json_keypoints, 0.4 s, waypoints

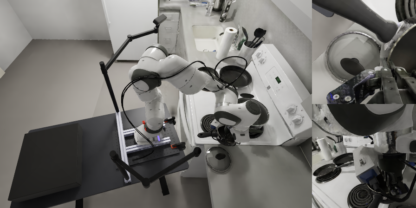R 349 -261 124, -1 3 -100, 85 53 1, 5. Camera -135 -554 1004, 15 58 -80, 97 -25 0
{"arm": {"points": [350.2, -265.2, 243.5, 339.0, -267.9, 123.4, 359.9, -254.7, 123.7]}}

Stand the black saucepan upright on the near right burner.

{"arm": {"points": [335.0, -169.8, 230.4, 330.2, -170.9, 110.0, 347.7, -161.2, 110.9]}}
